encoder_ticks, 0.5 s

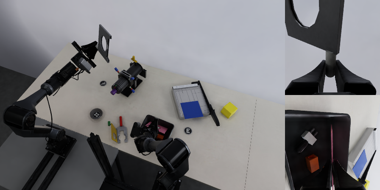R joints 67 84 -24 -75 40 40, 230 -152 97, 68 -3 -73, 73 -4 68, 2. L joints 4 67 -43 39 -49 37, 366 202 461, 84 -44 31, 16 -35 -92, 15. Camera -275 -278 1154, 54 21 -82, 36 -93 0
2808,3005,1780,1194,2503,2503,2,2097,2815,1554,2497,1495,2475,15

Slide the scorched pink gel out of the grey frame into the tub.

2808,3006,1786,1194,2495,2513,0,2097,2815,1554,2497,1495,2475,0
